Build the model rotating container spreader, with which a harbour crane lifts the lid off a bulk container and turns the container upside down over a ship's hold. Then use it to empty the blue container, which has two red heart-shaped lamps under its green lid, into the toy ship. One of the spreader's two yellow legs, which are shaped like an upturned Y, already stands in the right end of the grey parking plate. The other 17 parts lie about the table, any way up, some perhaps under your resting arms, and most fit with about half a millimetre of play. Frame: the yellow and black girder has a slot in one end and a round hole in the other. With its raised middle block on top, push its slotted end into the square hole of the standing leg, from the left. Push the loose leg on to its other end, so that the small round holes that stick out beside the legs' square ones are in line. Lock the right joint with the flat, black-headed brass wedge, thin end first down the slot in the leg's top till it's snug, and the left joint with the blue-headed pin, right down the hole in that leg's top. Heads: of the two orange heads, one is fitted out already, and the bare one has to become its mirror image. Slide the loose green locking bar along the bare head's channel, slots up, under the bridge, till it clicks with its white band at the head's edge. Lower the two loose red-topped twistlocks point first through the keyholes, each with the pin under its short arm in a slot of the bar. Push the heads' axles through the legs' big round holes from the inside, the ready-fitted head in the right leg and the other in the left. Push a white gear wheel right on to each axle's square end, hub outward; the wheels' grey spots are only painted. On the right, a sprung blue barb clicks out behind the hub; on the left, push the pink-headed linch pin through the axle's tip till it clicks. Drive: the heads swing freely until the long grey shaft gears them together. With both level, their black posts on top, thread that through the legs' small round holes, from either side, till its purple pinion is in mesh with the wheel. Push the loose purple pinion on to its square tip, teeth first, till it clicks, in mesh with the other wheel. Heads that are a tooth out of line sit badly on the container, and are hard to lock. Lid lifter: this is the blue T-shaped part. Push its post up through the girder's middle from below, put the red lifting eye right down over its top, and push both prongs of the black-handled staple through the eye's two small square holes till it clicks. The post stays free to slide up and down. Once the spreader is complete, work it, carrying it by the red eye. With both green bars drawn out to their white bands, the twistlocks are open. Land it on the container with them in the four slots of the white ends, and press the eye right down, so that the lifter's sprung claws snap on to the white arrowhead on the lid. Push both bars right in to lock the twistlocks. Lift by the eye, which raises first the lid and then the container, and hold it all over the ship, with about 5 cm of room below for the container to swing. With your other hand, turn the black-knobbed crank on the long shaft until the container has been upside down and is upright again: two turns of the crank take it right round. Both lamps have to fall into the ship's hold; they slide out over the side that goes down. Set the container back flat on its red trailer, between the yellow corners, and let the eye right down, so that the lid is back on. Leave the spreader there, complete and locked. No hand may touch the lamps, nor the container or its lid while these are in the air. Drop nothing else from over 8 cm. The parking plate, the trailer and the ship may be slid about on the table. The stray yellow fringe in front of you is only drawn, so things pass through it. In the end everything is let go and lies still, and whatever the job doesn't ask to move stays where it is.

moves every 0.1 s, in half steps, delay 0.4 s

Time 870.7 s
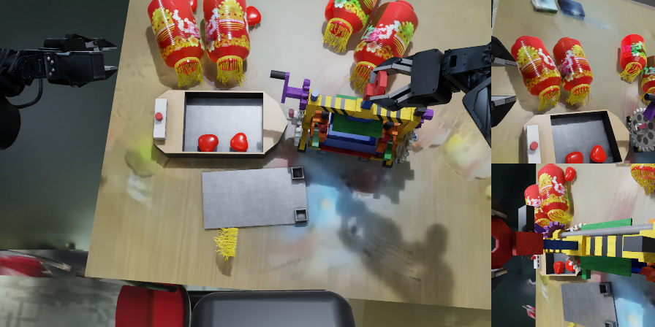C577 R554709338429569514484504401050e619658250 L430718356550575543499550413032e384671249

R502520491
R502520491
R502520491
R502520491
R502520491
R502520491
R503516493
R503510495
R502506498
R502504498
R502504498
R502504500
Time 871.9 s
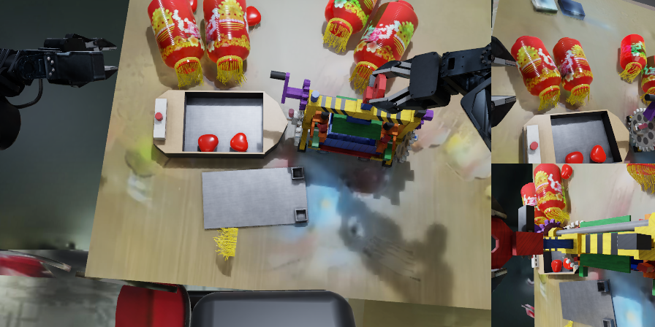C577 R554711337430570513484502401050e619658250 L430718356550575543499550413032e384671249

R502504500
R502504498
R502504498
R502504498
R502504498
R502504498
R502514498
R502522500
R502526500
R502522500
R502520500
R500520500
R500520500
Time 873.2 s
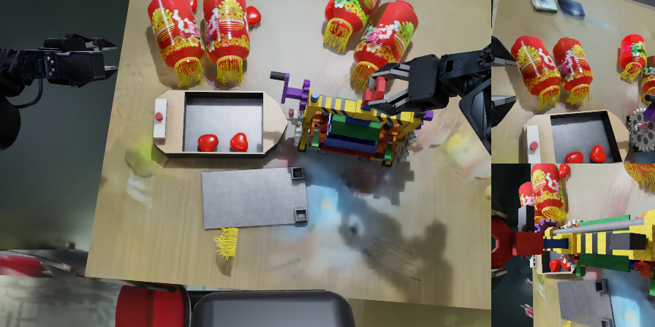C577 R554714337430570513484502401050e619659250 L430718356550575543499550413032e384671249

R502514500
R502512500
R500512500
R500510500
R500510500
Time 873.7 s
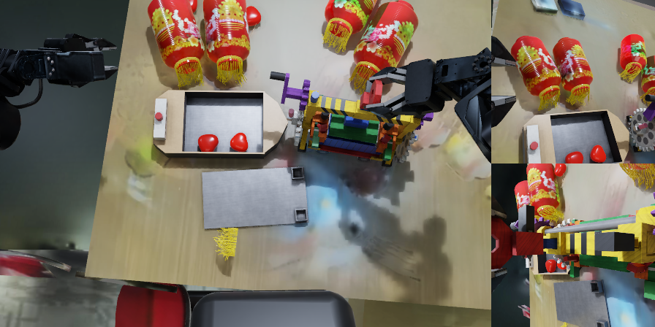C577 R554718337430570513483501401050e618660250 L430718356550575543499550413032e384671249

R500510500
R500510500
R500508500
R500508500
R500508500
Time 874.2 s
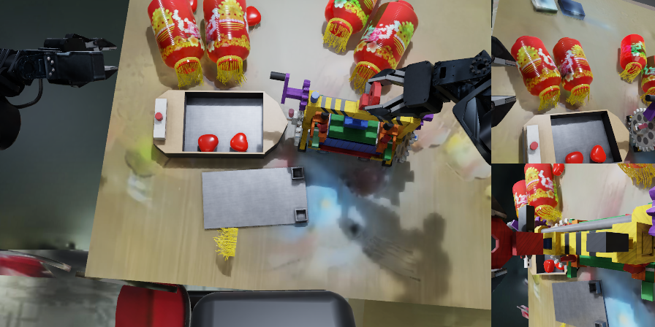C577 R554720337430570513483501401050e618661250 L430718356550575543499550413032e384671249

R500508500
R500508500
R500508500
R500508500
R500508500
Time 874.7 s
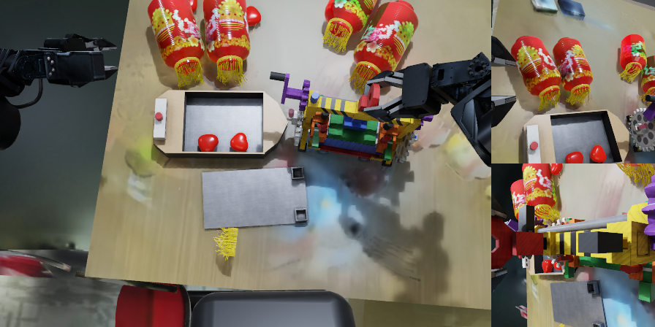C577 R554722337430570513483501401050e618662250 L430718356550575543499550413032e384671249

R500506500
R500506500
R500508500
R500510500
R500512498
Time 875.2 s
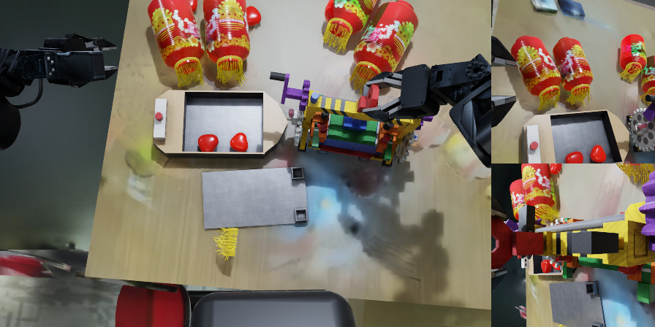C577 R554723337430570513483501401050e618662251 L430718356550575543499550413032e384671249

R500512498
R499512496
R499512496
R499512496
R499512494
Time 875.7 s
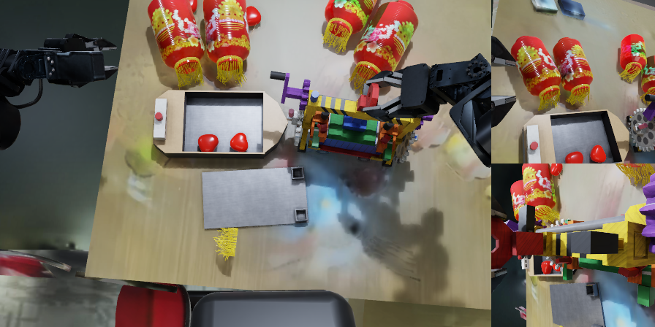C577 R554723337429570513483502401050e617662251 L430718356550575543499550413032e384671249

R499512494
R499512494
R499512494
R499512494
R499512494
R499512494
R499512494
R499512494
R499512494
R499512494498498498521
R499512494498498498521
R499512496498500498518
R502504500500500498506
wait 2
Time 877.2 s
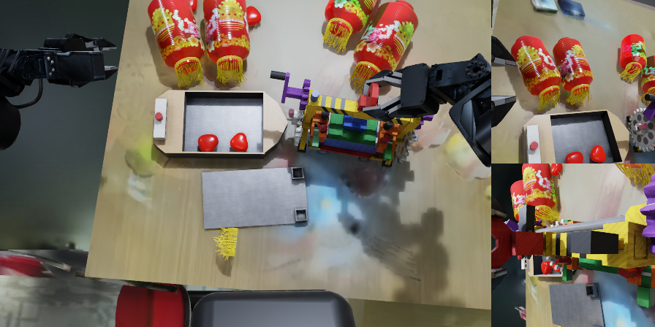C577 R554724337430570513484502401057e617663251 L430718356550575543499550413032e384671249

hold
R508490500
R514480499500500502500
R513482502
R515482503
R515476503502502502500
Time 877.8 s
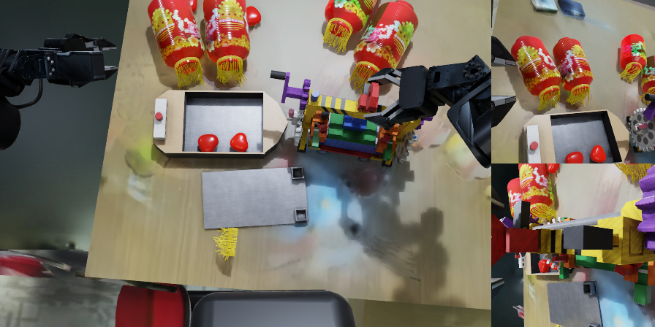C577 R554725337430570512484501401069e617663251 L430718356550575543499550413032e384671249

R513480504
R515480501
R518480499
R524474499
R518480501
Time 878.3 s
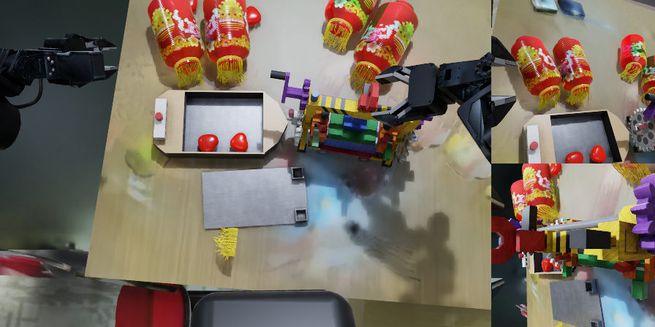C577 R557721336429570513484501401069e619661249 L430718356550575543499550413032e384671249

R516478501
R518476499
R524474499
R518480501
R518480501
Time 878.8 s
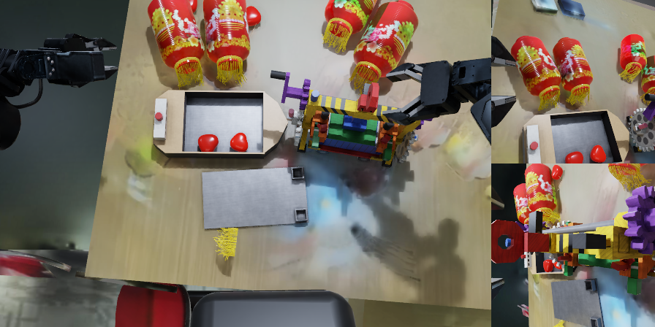C577 R561717336429570513483502401069e620659248 L430718356550575543499550413032e384671249

R520476498
R524472499
R516478501
R516480501
R520478498
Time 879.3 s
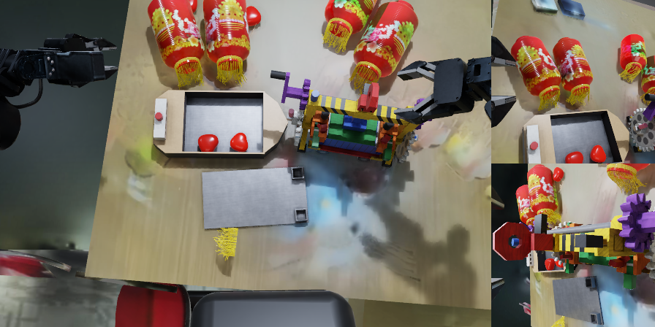C577 R565713335429570513483501401069e622657245 L430718356550575543499550413032e384671249

R524474499
R518478501
R511488502
R505494503
R502496502
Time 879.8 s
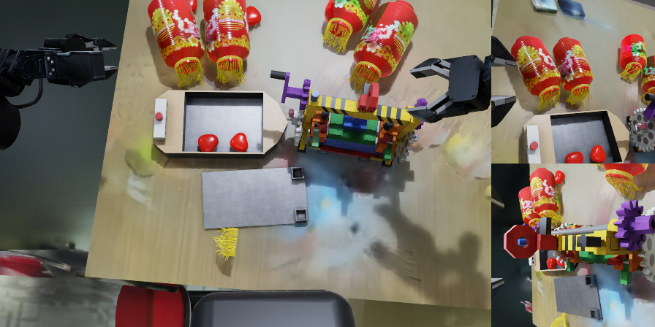C577 R570708334429570513484501401069e623655244 L430718356550575543499550413032e384671249

R502496502
R500496502
R500496502
R502496502
R502496502
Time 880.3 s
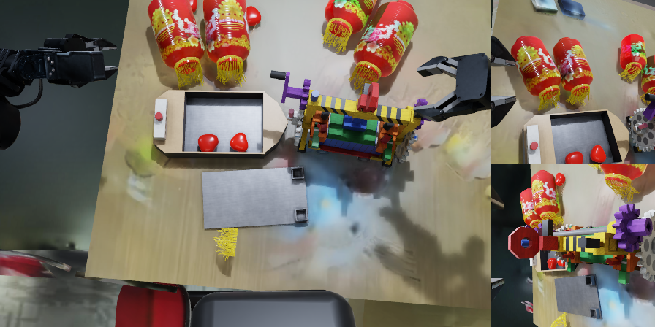C577 R571707334429570513483502401069e624655243 L430718356550575543499550413032e384671249

R500496502
R500496502
R502496502
R502496502
R500496502
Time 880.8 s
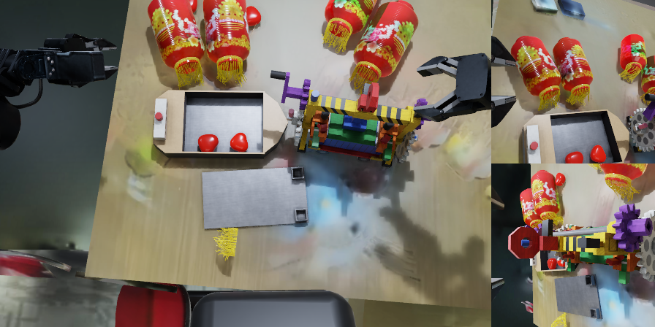C577 R571707334429570513483502401069e624655243 L430718356550575543499550413032e384671249

R500496502
R502496502
R502496502
R500496502
R500496502
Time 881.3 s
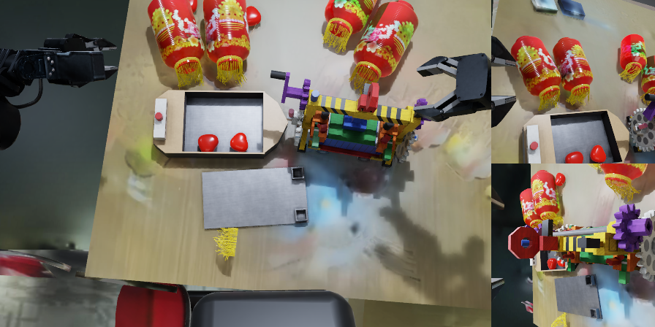C577 R571707334429570513483502401069e624655243 L430718356550575543499550413032e384671249

R502496502
R502496502
R500496502
R500496502
R502496502
done
